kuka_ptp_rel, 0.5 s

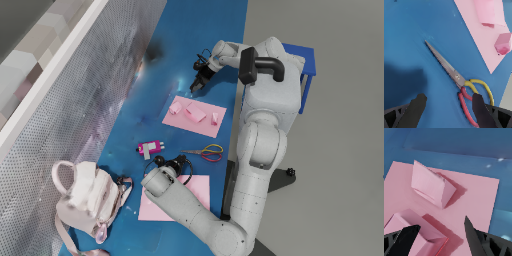R joints -133 -56 125 -126 41 59 25, 308 -317 115, 55 32 -77, 17 -95 -27, 43. L joints 80 -27 -56 -109 -66 59 -37, 279 107 116, -12 -75 -66, -55 -50 67, 43. Camera 119 661 1174, 11 -57 -82, -98 -19 0

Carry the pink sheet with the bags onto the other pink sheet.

R: PTP_REL {A1 -2.60, A2 4.59, A3 -0.59, A4 -0.11, A5 9.71, A6 0.13, A7 -9.02}
R: GRIP(39.7)
L: PTP_REL {A1 -13.02, A2 -1.01, A3 15.11, A4 -1.35, A5 -13.96, A6 0.13, A7 16.27}
L: GRIP(39.7)
